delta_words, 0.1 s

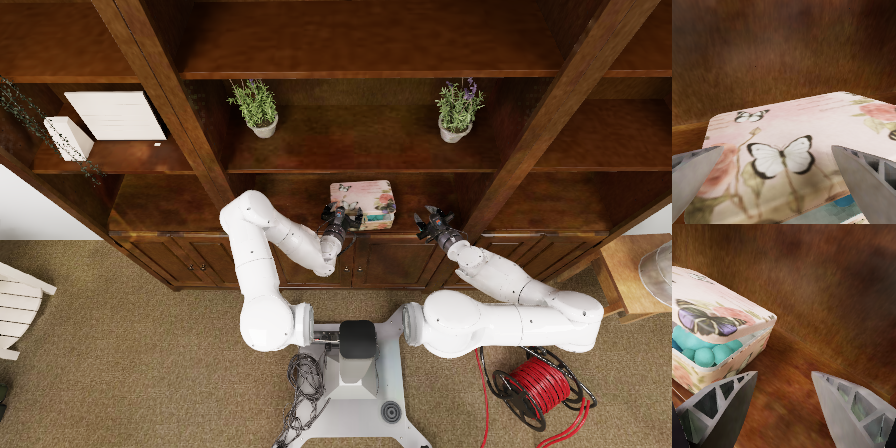R 307 1117 664, -34 37 86, 83 -32 47, 46. L 27 1134 702, 27 36 90, 96 0 -29, 85. Camera 1264, -1 87 49, 100 1 0

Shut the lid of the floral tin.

R right 0 tipaway 0 close 1 L right 1 down 16 near 6 tipnear 1 open 1
